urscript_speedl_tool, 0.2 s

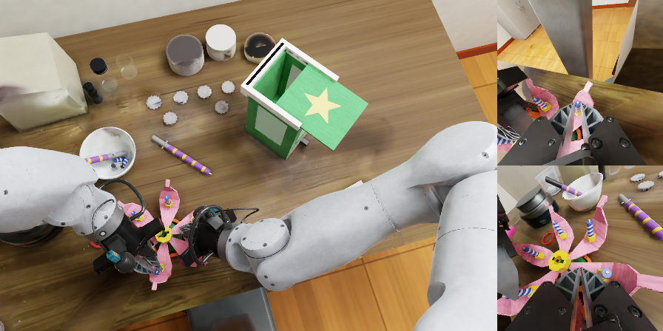R -104 826 103, -67 70 26, 64 36 68, 0. L -148 806 25, 46 76 -45, -81 17 -56, 8. Camera 870, 4 96 28, 100 -4 0

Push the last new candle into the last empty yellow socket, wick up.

speedl(in_tool([0.000, 0.000, 0.000, 0.00, 0.00, 0.00]), a=5) # right
rq_move(255) # right
speedl(in_tool([-0.019, -0.002, 0.012, 0.00, 0.00, 0.00]), a=5) # left
rq_move(255) # left
